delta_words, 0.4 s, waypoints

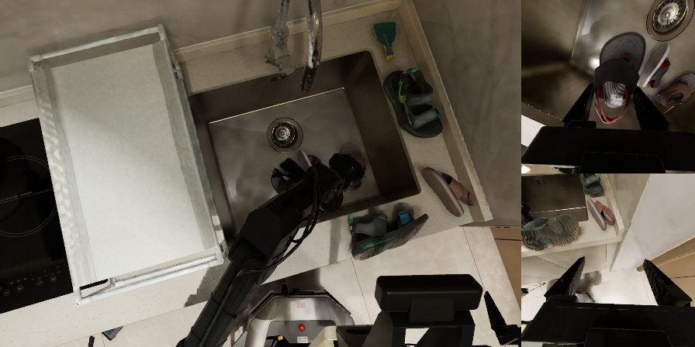R 527 707 -145, -1 53 85, 100 -3 3, 95. L 110 877 80, -26 96 14, 74 11 66, 60. Camera 1054, 3 99 15, 100 -3 0

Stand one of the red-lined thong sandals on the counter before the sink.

L left 16 up 78 near 18 tipnear 1 ccw 18 tipright 6 close 41
